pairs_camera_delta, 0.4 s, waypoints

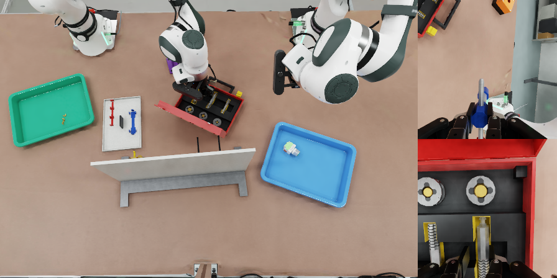R -40 -197 1152, 2 33 94, -89 -42 16, 31. L 270 -256 879, -3 -43 90, -6 -90 -44, 21. Camera 1043, -1 -33 -94

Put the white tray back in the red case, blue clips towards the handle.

R: position x=-54 y=-24 z=-65 rotation rx=-0.1 ry=-1.6 rz=-3.2 grip=+1 | L: position x=+0 y=+0 z=+0 grip=-21
